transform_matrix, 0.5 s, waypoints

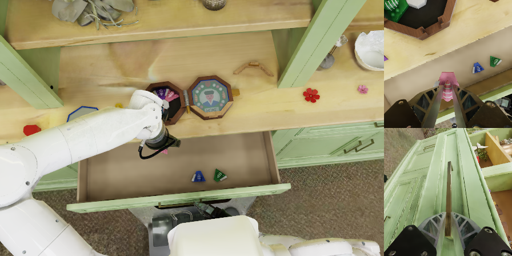R 213 -1 66, 63 75 -19, 29 0 96, 9. L 389 104 278, 5 -6 -100, -42 -91 3, 13. Camera 89 35 1233, 34 -4 -94, -11 -99 0
right matrix: -0.717 0.294 0.632 0.213 0.662 0.000 0.750 -0.001 0.220 0.956 -0.195 0.066; gripper: 0.009
left matrix: 0.907 -0.417 0.053 0.389 -0.414 -0.908 -0.061 0.104 0.074 0.033 -0.997 0.278; gripper: 0.013

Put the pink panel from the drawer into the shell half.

right matrix: -0.720 0.295 0.628 0.211 0.657 -0.003 0.754 0.000 0.224 0.956 -0.191 0.067; gripper: 0.000
left matrix: 0.775 -0.631 0.021 0.512 -0.626 -0.772 -0.107 0.119 0.084 0.069 -0.994 0.268; gripper: 0.000
